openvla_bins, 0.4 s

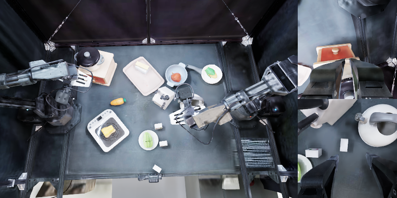R 151 67 867, -7 -4 100, 97 -23 6, 47. L -322 -90 864, -16 7 98, -95 -29 -14, 6. Camera 974, 0 -34 -94

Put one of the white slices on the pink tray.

125 149 143 139 125 138 189 128 128 127 128 128 128 24
